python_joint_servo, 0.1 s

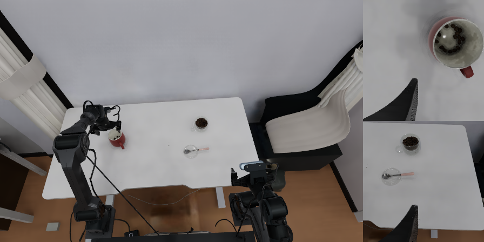R joints 5 2 -26 -4 67 3, 102 -306 344, 76 3 -64, 6 -100 2, 100. L joints 3 119 -83 3 50 -7, 423 319 176, 11 2 -99, 9 -100 -1, 100. Camera -163 -49 1139, 54 -2 -84, -7 -100 -2
right.servo_j([0.083, 0.039, -0.452, -0.061, 1.173, 0.054])
right.gripper.move(0.100)
left.servo_j([0.044, 2.077, -1.443, 0.059, 0.878, -0.121])
left.gripper.move(0.100)

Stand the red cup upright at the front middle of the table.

left.servo_j([0.048, 2.116, -1.477, 0.049, 0.864, -0.119])
